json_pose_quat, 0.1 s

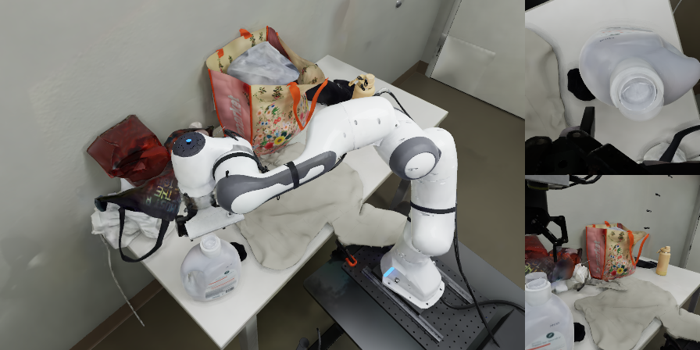R 362 542 335, 0 0 -100, 26 97 0, 88. Camera -152 770 1218, 50 -41 -76, -64 -77 0
{"arm": {"position": [0.362, 0.542, 0.335], "rotation": [0.000, -0.130, -0.991, -0.001], "gripper": 0.088}}

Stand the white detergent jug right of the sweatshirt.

{"arm": {"position": [0.362, 0.542, 0.332], "rotation": [0.000, -0.130, -0.992, -0.002]}}
